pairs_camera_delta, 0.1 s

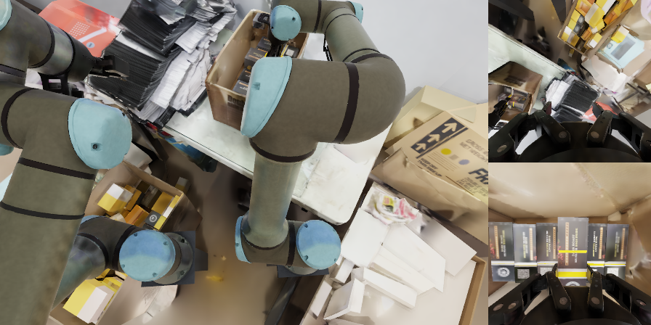R 111 -362 935, -2 39 92, 42 -84 36, 60. L -314 -194 572, -5 -10 99, -100 3 -5, 87. Camera 871, 2 -38 -92

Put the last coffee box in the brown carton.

R: position x=-1 y=+9 z=+23 rotation rx=-0.1 ry=+0.0 rz=+0.0 grip=-2 | L: grip=+1
